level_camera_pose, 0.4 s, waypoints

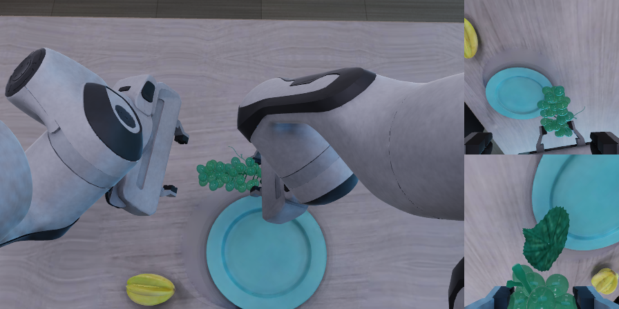R 44 761 283, -55 83 -2, -1 -3 -100, 47. L -92 665 268, 51 86 -5, 17 -4 99, 78. Camera 925, 0 92 39, 100 0 0
R511690321445583498499497400047 L477666317551586495517496599078

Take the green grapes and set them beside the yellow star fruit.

R511687318446584498498497400043 L481671319554584498505499600078
